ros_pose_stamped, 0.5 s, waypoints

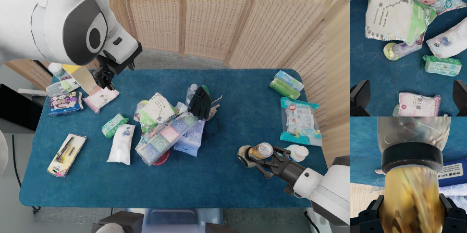R 406 -295 139, 57 65 -50, -76 65 0, 50. L 542 222 368, -1 0 -100, -87 49 1, 85. Camera 244 12 848, 36 5 -93, 12 -99 -1
right_pose: {position: {x: 0.4064, y: -0.2954, z: 0.1393}, orientation: {x: -0.362, y: 0.787, z: 0.206, w: 0.455}}
right_gripper: {position: 0.0503}
left_pose: {position: {x: 0.5424, y: 0.2222, z: 0.3677}, orientation: {x: 0.507, y: -0.862, z: -0.003, w: 0.001}}
left_gripper: {position: 0.0850}

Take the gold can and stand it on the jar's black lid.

right_pose: {position: {x: 0.4065, y: -0.2949, z: 0.1407}, orientation: {x: -0.360, y: 0.787, z: 0.206, w: 0.457}}
right_gripper: {position: 0.0782}
left_pose: {position: {x: 0.5424, y: 0.2222, z: 0.3677}, orientation: {x: 0.508, y: -0.861, z: -0.003, w: 0.001}}
